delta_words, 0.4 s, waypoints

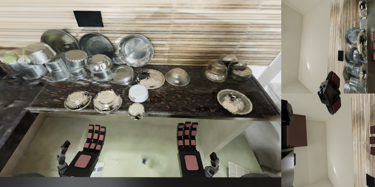R 289 623 217, 75 -40 53, -66 -38 65, 110, tips -34 85 168, 48 203 221, 45 230 197, 44 249 165. L -316 636 266, -68 -13 72, -73 -1 -69, 117, tips -33 -91 164, 57 -218 211, 52 -243 185, 48 -261 153. Base. Camera 685, 0 75 66, 100 1 0

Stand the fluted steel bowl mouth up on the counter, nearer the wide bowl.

R right 0 tipaway 0 open 1t500500500i500500500m500500500r500500500 L right 0 tipaway 0 open 1t500500500i501500500m500500500r501500500 B502519500
